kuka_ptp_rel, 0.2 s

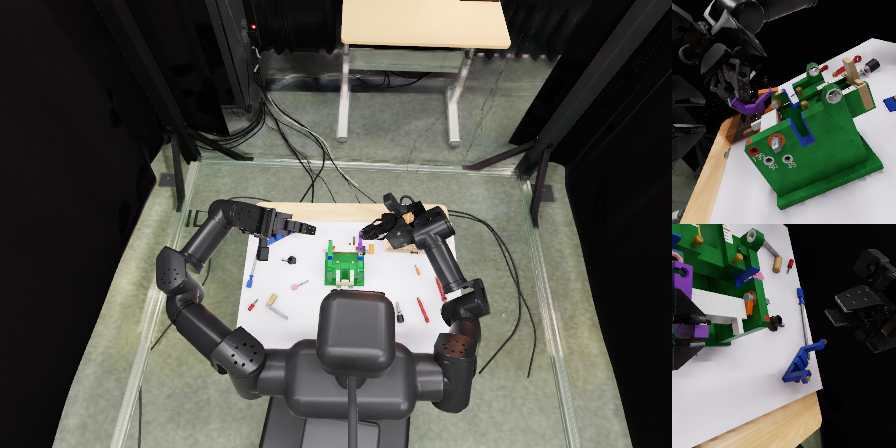R joints -39 -25 35 -74 -15 31 80, 503 -56 125, -14 87 -48, 97 1 -26, 9. L joints -70 53 -75 -80 -73 -59 28, 482 128 185, 5 -89 -45, 44 43 -79, 15. Camera -88 36 1337, 46 1 -89, 3 -100 1

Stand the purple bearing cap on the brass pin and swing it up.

R: PTP_REL {A1 1.61, A2 -1.07, A3 -0.60, A4 -3.03, A5 0.14, A6 -1.14, A7 -1.46}
R: GRIP(0.0)
L: GRIP(14.3)
